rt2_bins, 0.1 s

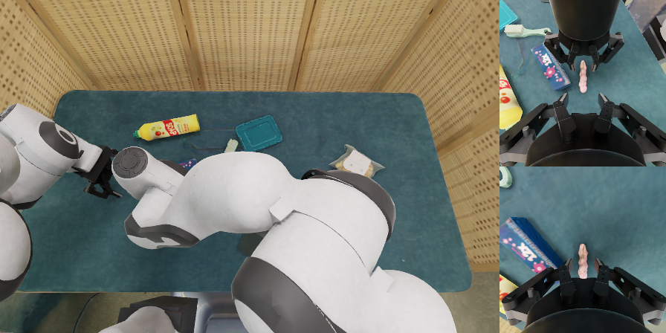R 375 292 45, 4 16 -99, -96 27 0, 48. L 401 381 89, -11 -39 -91, -96 27 0, 63. Camera 170 -6 865, 37 2 -93, 7 -100 1

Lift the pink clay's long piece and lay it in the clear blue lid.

0 128 128 126 128 128 128 109 128 128 128 128 128 128 66
